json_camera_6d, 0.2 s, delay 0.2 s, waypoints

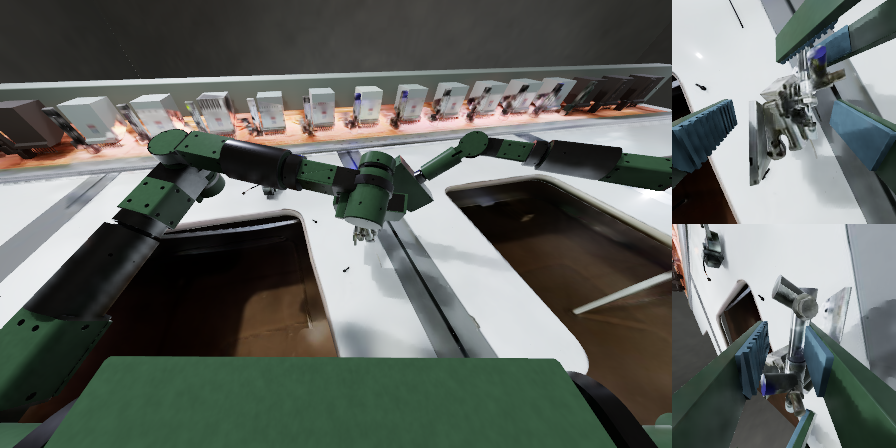R 116 -56 588, -67 43 61, 73 55 41, 28. L 86 -19 543, 10 22 97, 98 14 -13, 86. Base. Head 0 46. Camera 1283, 0 -69 -72
{"right": {"position": [0.116, -0.056, 0.588], "rotation": [0.158, -0.715, 0.681, 0.728, 0.550, 0.410], "gripper": 0.028}, "left": {"position": [0.086, -0.019, 0.543], "rotation": [0.163, -0.965, 0.205, 0.982, 0.137, -0.132], "gripper": 0.086}, "base": [0.000, 0.000, 0.000], "head": [0.000, 0.799]}

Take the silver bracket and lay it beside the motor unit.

{"right": {"position": [0.116, -0.056, 0.588], "rotation": [0.158, -0.716, 0.680, 0.728, 0.550, 0.410], "gripper": 0.000}, "left": {"position": [0.089, -0.014, 0.565], "rotation": [0.163, -0.965, 0.205, 0.982, 0.137, -0.132], "gripper": 0.080}, "base": [0.000, 0.000, -0.001], "head": [0.000, 0.797]}
